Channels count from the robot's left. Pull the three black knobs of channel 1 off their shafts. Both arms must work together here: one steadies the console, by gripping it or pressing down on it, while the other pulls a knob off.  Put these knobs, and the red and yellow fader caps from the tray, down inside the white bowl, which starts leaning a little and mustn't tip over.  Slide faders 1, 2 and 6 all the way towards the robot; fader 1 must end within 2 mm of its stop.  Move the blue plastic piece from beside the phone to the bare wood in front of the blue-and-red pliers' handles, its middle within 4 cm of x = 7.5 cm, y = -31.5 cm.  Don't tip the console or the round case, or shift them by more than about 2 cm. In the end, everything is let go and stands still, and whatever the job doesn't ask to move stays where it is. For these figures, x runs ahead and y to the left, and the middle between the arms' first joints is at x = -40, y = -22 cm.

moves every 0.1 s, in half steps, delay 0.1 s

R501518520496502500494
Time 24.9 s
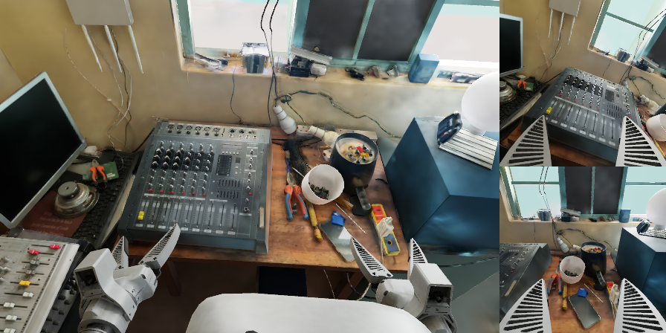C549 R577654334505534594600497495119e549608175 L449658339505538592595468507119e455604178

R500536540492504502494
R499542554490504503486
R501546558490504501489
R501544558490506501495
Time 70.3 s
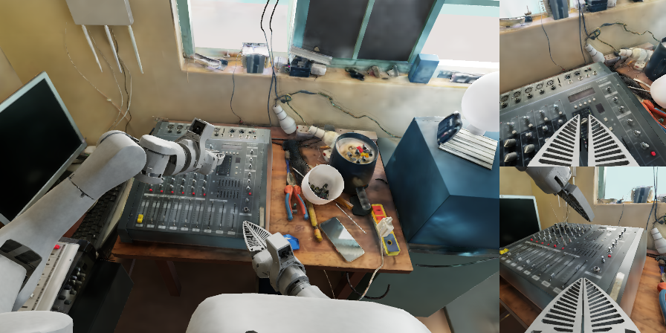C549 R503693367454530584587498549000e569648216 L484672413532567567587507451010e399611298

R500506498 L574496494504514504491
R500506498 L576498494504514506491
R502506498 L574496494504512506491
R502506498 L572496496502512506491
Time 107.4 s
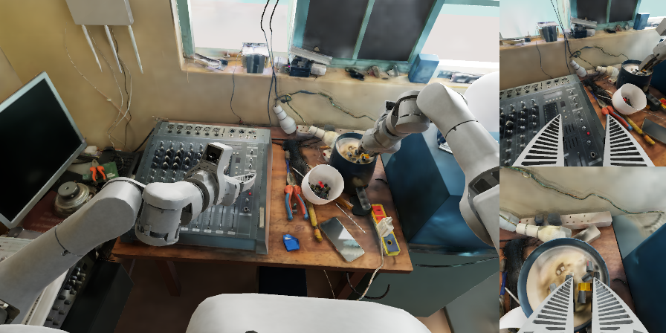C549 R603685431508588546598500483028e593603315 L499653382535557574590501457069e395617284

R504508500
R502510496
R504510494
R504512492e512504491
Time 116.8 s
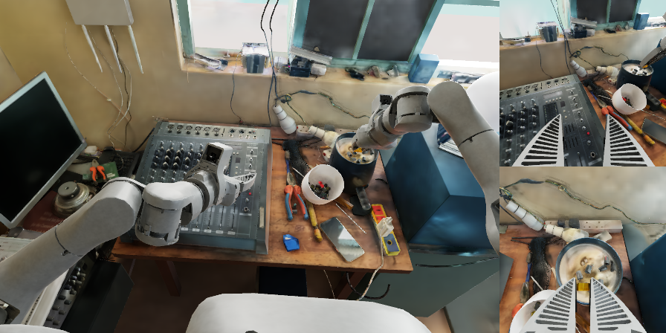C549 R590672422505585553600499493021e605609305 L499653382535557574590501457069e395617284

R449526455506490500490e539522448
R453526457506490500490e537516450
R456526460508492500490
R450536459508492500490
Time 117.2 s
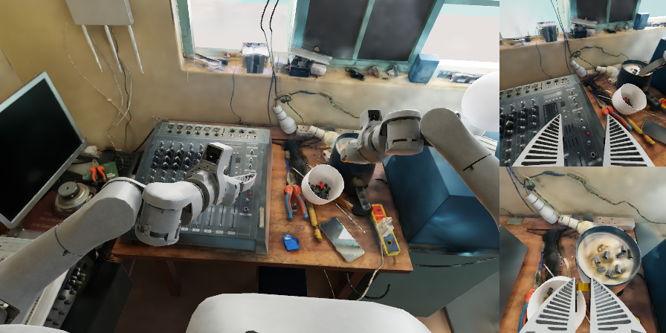C549 R579676414500582557600499501021e611615296 L499653382535557574590501457069e395617284

R458536462506492500490
R465546476504494500490
R465558490
R469554492502498502490
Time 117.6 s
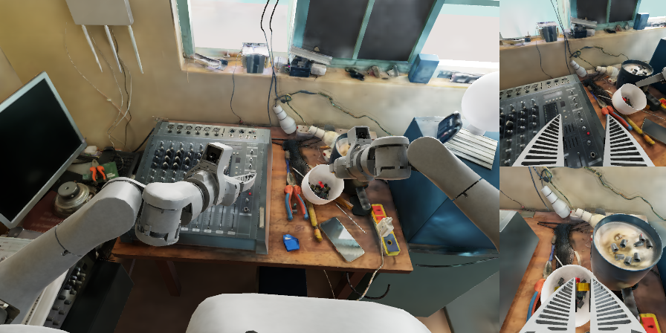C549 R572685409499580560600498504021e612620290 L499653382535557574590501457069e395617284

R474556505
R483564521
R489546515
R491536519
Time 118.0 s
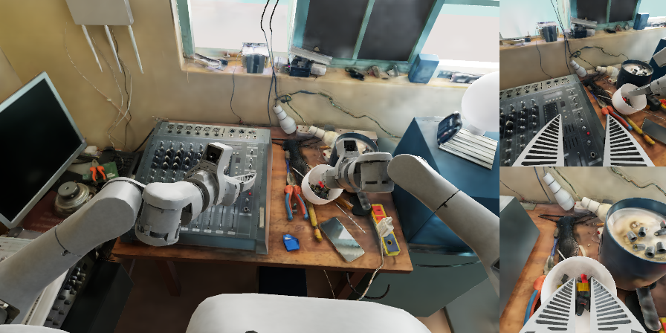C549 R569695411498580560600499505021e608624290 L499653382535557574590501457069e395617284

R494546528
R491546527
R491534525
R493526520
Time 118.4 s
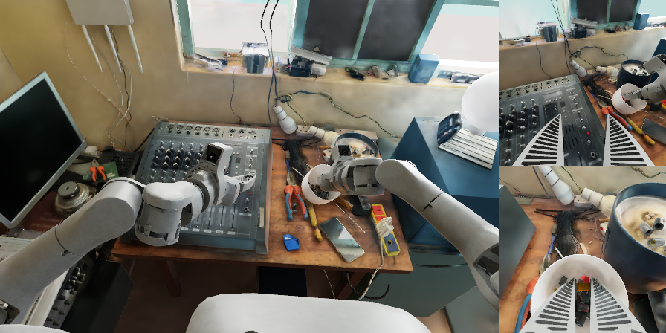C549 R568704416498580560600499505021e604626292 L499653382535557574590501457069e395617284

R495520516
R497510510500500500506
R496504506
R496502504502500500514
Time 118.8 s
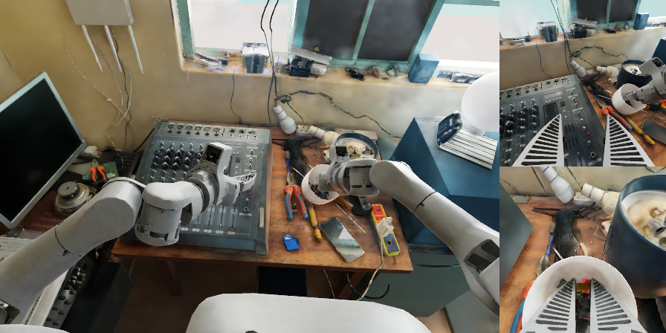C549 R568706418498580560600499505021e602626293 L499653382535557574590501457069e395617284

R496504500500498500512
R498504500500498500507
R500504500
hold
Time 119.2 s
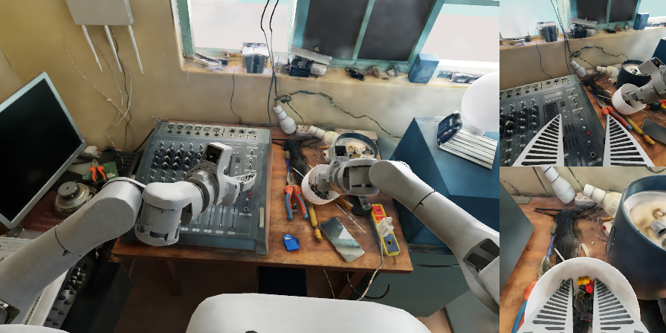C549 R567706418497580560600499505031e601626293 L499653382535557574590501457069e395617284

hold
R500494496
R502488494
R503468482
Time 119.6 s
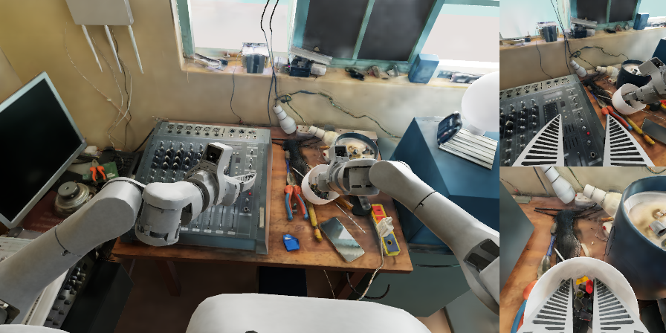C549 R567705418497579561600499506031e603626292 L499653382535557574590501457069e395617284

R504450470
R508436458
R511430451
R511424447502500498506e536490468
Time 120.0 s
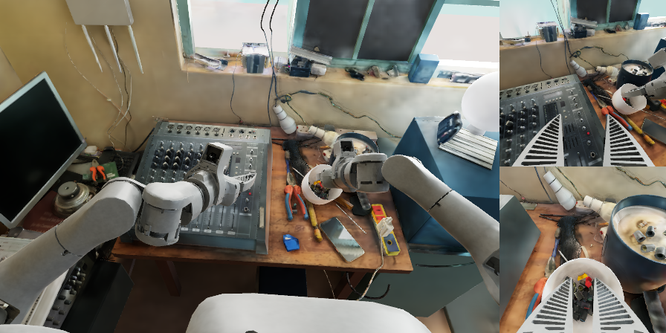C549 R568692411497579561600499505031e609623289 L499653382535557574590501457069e395617284

R511422443502500498506e538488464
R504430432504498500522
R508422433508500500520
R508422433508500500528
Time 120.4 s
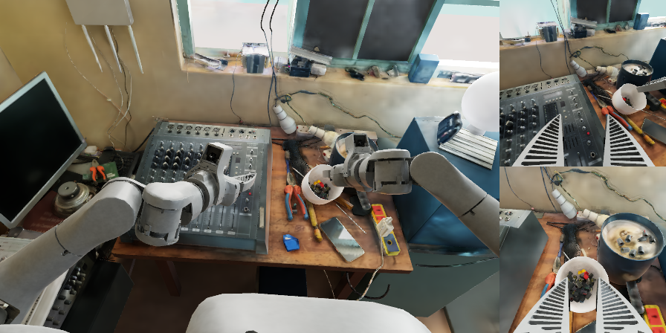C549 R569674399497577564600499505053e618619281 L499653382535557574590501457069e395617284

R506424436508500500520
R507442450508500500517
R506462462506500500509e536456466
R503484476502502500505e521470483
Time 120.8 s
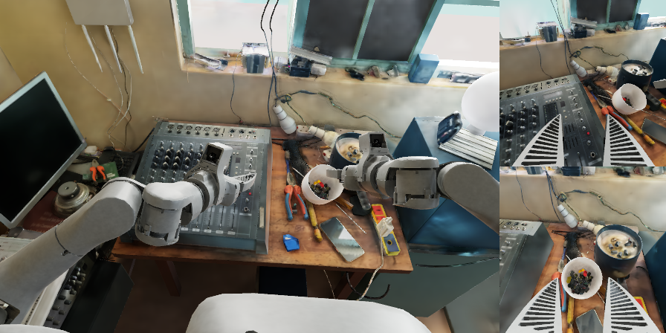C549 R570662389497573569600498506078e625613273 L499653382535557574590501457069e395617284

R502496492
hold
hold
hold
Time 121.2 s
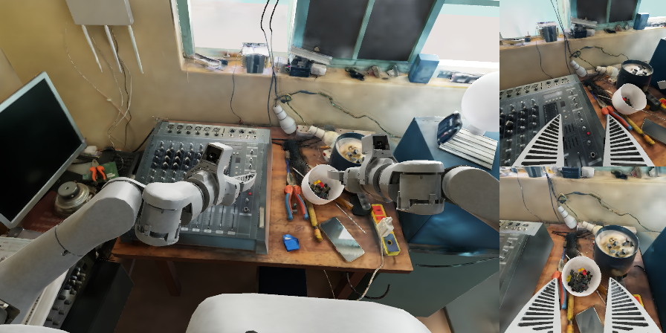C549 R570661389498573569600498505079e627610272 L499653382535557574590501457069e395617284

hold
hold
hold
hold
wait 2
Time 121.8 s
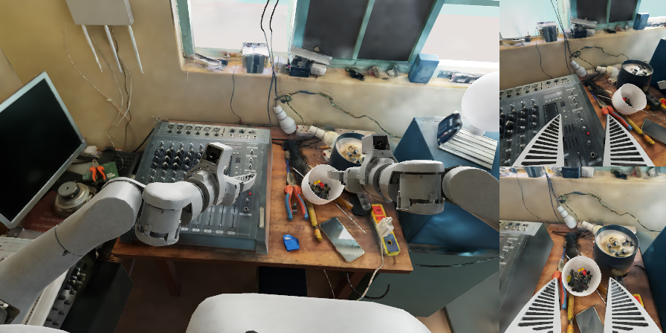C549 R570661388498573569600498505079e627610272 L499653382535557574590501457069e395617284

hold
hold
hold
hold
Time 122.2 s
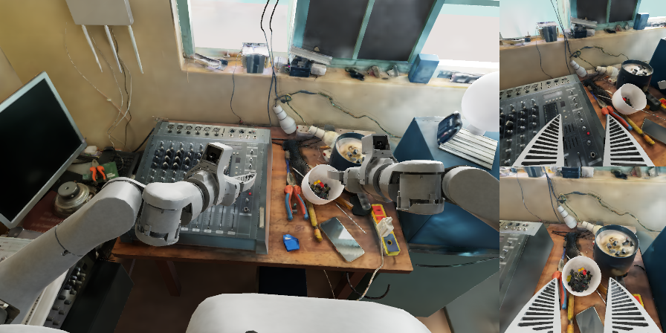C549 R570661388498573569600499505079e627610272 L499653382535557574590501457069e395617284

hold
